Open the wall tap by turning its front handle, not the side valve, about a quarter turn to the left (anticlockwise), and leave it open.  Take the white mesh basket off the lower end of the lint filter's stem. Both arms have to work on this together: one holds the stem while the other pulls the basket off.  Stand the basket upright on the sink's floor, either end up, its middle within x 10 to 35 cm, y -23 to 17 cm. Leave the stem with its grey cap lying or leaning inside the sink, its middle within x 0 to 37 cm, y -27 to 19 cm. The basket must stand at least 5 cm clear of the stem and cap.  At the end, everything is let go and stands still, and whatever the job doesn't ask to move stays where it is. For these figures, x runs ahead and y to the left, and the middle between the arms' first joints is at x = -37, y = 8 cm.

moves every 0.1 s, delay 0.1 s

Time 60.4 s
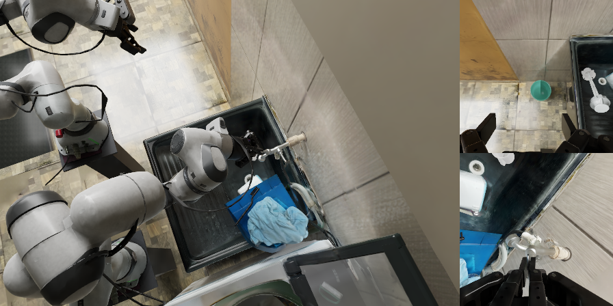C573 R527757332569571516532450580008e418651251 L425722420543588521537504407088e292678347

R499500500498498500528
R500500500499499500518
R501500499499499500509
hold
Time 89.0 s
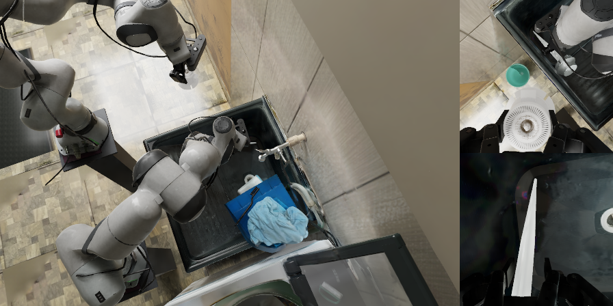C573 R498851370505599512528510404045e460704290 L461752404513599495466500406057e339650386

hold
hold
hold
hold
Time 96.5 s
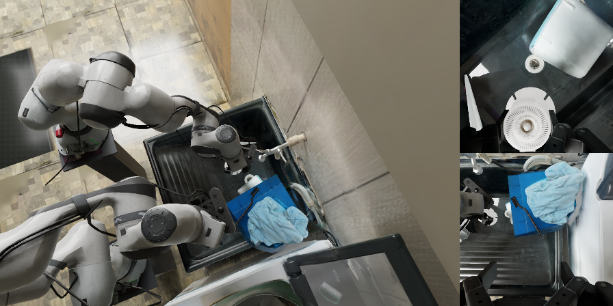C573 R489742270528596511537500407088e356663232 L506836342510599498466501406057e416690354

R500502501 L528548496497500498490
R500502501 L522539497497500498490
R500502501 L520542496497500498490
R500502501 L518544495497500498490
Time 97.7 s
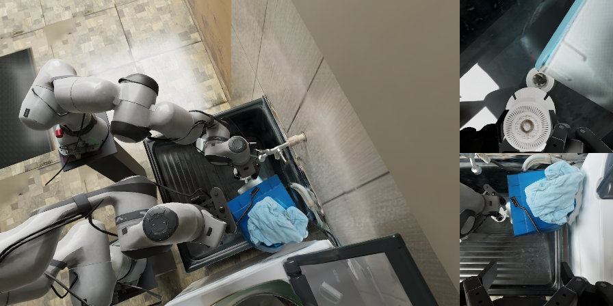C573 R489742271527596510536500407088e356663232 L517863342510599497465501406057e426717354

L505516496497499498490
L505514496498500498490
L504515496498500498490
L503516495
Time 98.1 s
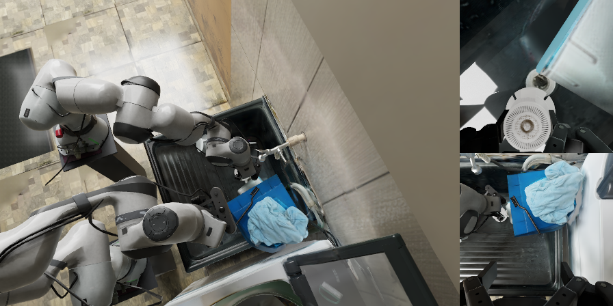C573 R489742271527596510536500407088e356663232 L517866342511599497465501406057e427720354

L502516496
L502513496
L502510496
L502507496
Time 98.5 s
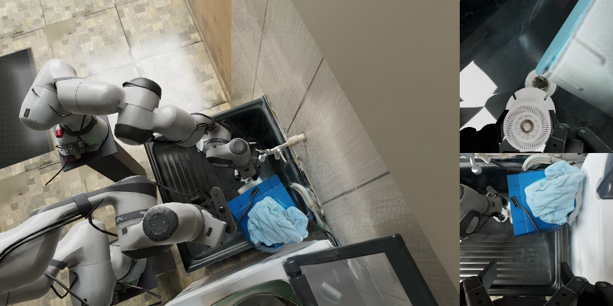C573 R489742271527596510536500407088e356663232 L518868341511599497465501406057e427723354

L502506496
L501506497
L500505498
L500503499
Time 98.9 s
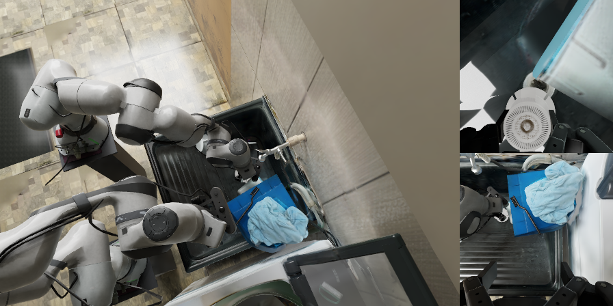C573 R489742271527596510536500407088e356663232 L518869340512599496465500406057e428724355

hold
hold
hold
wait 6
L499501500500500500518
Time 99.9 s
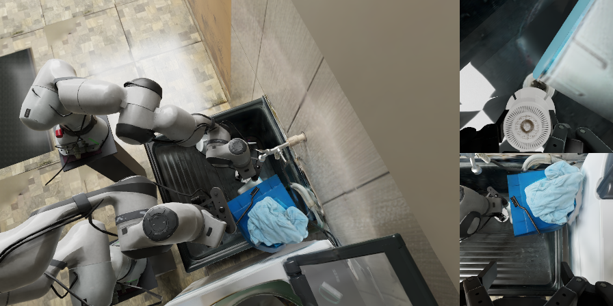C573 R489742271527596510536500407088e356663232 L518869340512599495465500406057e428724355

L499501500500500500518
L499501500500500500518
L500500500500500500511
L502496501
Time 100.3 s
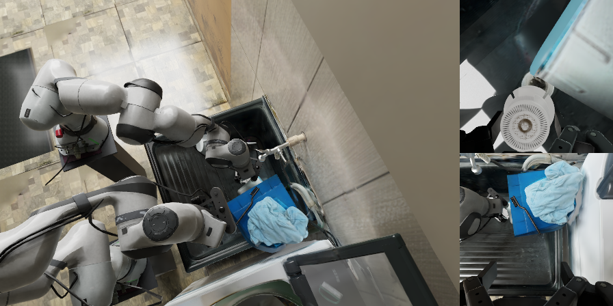C573 R489742271527596510536500407088e356663232 L517871340512599495465500406074e428725355

L503494501
L503494501
L501496501
L499497502
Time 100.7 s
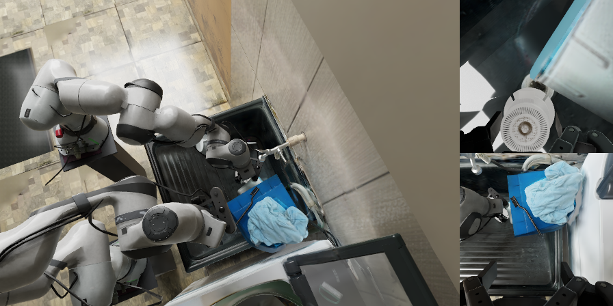C573 R489742271527596510536499407088e356663232 L518870340513599495465500406074e428725355

L498497502
L498498502
L498498501
L496487501
L494477501
L491460502
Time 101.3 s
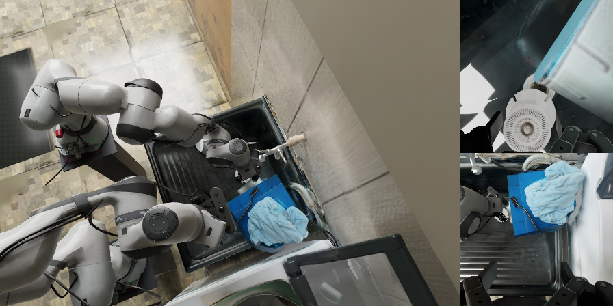C573 R489742271527596510536499407088e356663232 L519869340513599495465500406074e428724355

L487446503
L478436503
L470431502
L459429500
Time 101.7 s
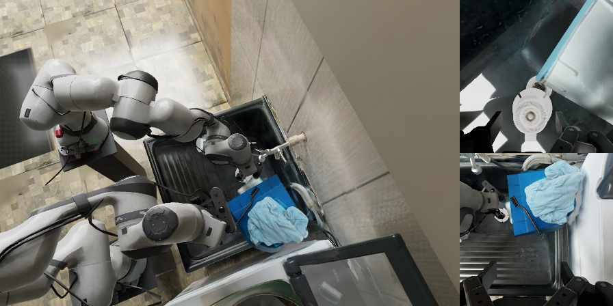C573 R489742271527596510536500407088e356663232 L519856340515599494465500406074e426712355

L451429497501500503500
L446429496501500503500
L445429497
L447428500
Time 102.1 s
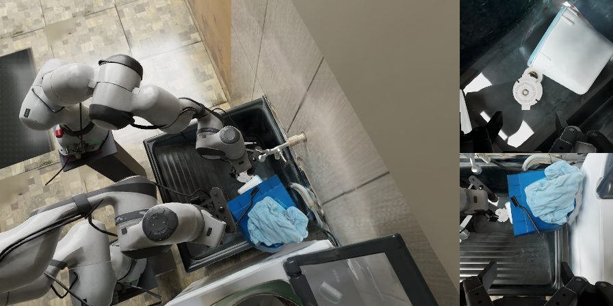C573 R489742271527596510536499407088e356663232 L511836339514599494464499407074e418692356

L449426502502498502500
L453425505502498502505
L456424506502497502505
L459423507502497502508
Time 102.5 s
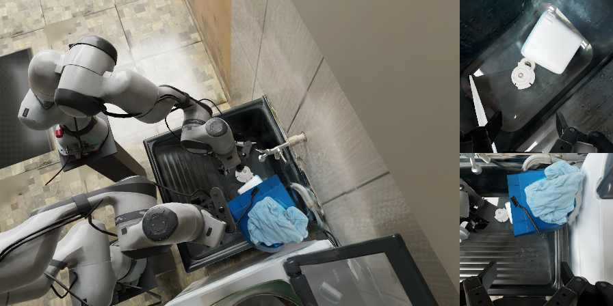C573 R489742271527596510536499407088e356663232 L500816338514599493463499407077e405674357

L461423507502497502500
L464427507501497501506
L467432506
L471443506501497501500
